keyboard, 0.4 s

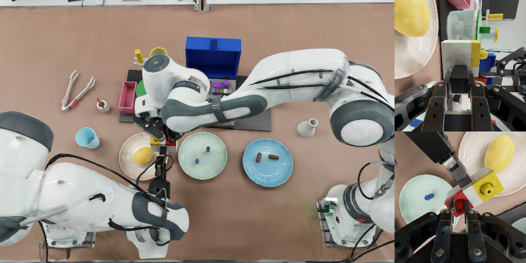R -109 885 300, 0 97 -24, -80 15 58, 15. L -137 916 246, 0 28 96, 1 -96 28, 22. Camera 1034, -1 94 34, 100 1 0

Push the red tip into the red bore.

R> d1 r7 w2 z14 L> x22
